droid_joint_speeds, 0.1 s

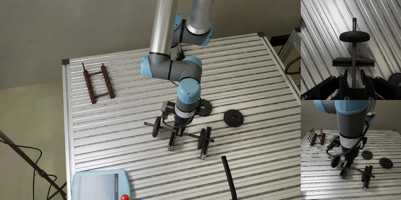R joints 66 -77 115 -127 -90 -85, 514 -80 85, 0 -1 -100, -87 49 0, 40. Camera 997 -316 1126, -53 12 -84, 22 98 0

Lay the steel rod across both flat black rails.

[0.00, 0.03, 0.02, -0.04, 0.00, 0.00, 0.54]
